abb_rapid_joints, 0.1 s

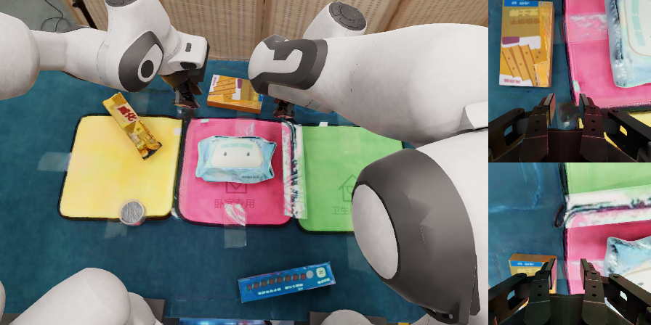R joints 18 19 -2 -127 28 148 41, 537 -69 103, 1 25 -97, -100 5 0, 30. L joints 47 32 -53 -127 20 145 29, 546 145 102, -1 -24 -97, -100 5 -1, 30. Camera 100 -9 869, 34 2 -94, 8 -100 1
T_ROB_R: MoveAbsJ [17.8,19.2,-2.1,-127.0,27.6,147.8,40.6], vmax, fine, tool0;
T_ROB_R: g_MoveTo 30.4;
T_ROB_L: MoveAbsJ [47.3,31.6,-53.5,-127.0,20.3,145.5,29.5], vmax, fine, tool0;
T_ROB_L: g_MoveTo 30.3;

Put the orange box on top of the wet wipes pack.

T_ROB_R: MoveAbsJ [18.8,22.8,-3.1,-121.3,24.9,145.8,44.5], vmax, fine, tool0;
T_ROB_R: g_MoveTo 30.1;
T_ROB_L: MoveAbsJ [41.9,35.3,-50.0,-119.2,21.8,141.0,29.1], vmax, fine, tool0;
T_ROB_L: g_MoveTo 30.1;
